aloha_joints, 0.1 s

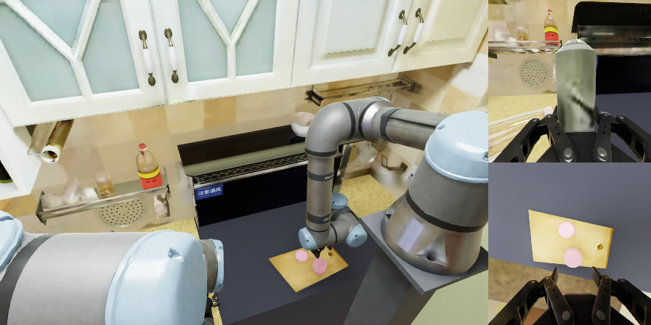R joints -92 -201 -83 13 90 -17, 400 -454 137, 0 0 -100, 24 -97 0, 73. L joints -108 -233 -38 -89 -104 180, 462 85 105, 100 -6 0, -6 -100 0, 71. Camera -214 114 1203, 75 -26 -61, -32 -95 0
[-1.880, -4.072, -0.662, -1.557, -1.823, 3.136, 0.81, -1.612, -3.500, -1.449, 0.235, 1.575, -0.289, 0.83]

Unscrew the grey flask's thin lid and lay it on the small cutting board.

[-1.898, -3.985, -0.813, -1.487, -1.816, 3.138, 0.35, -1.579, -3.436, -1.516, 0.237, 1.577, -0.205, 0.70]
